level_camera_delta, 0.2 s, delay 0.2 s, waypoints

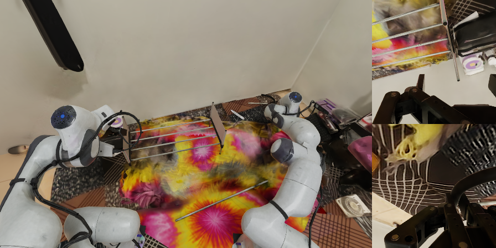R 668 987 938, 17 85 50, -96 2 29, 14. L -322 674 494, 3 88 48, -100 -1 7, 88. Camera 1064, 0 77 63, 100 0 0

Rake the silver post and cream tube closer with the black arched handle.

R493513502500501501486
